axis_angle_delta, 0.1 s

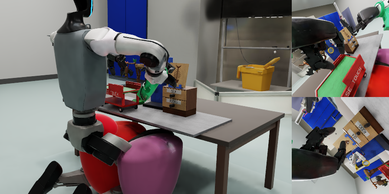R 331 -154 168, 85 -18 -49, 28 95 13, 42, tips 2 59 134, -1 111 127, -42 41 60. L 267 134 191, 33 1 -94, -13 99 -3, 44, tips 2 -58 132, -2 -112 127, -42 -40 59. Camera -521 -933 352, 66 72 -20, 74 -67 0

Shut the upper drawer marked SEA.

right position: -0.2 -0.1 -0.3; rotation: -0.74 0.67 0.01 0.7; gripper: 5.0; index: 0.0 0.0 0.0
left rotation: 0.53 0.53 0.67 0.1; gripper: 5.0; thumb: 0.0 0.0 0.0; index: 0.0 0.0 0.0
